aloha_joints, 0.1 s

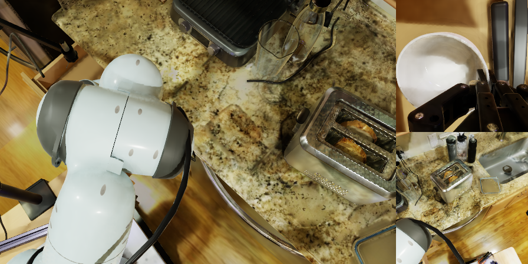R joints 23 43 22 -129 -88 163 24, 266 379 -117, 12 3 -99, -98 -18 -13, 6. Camera 238 -47 1018, 17 22 -96, 79 -61 0
[0.406, 0.754, 0.378, -2.259, -1.537, 2.847, 0.425, 0.07]

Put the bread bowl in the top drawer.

[0.406, 0.754, 0.379, -2.260, -1.537, 2.847, 0.425, 0.02]
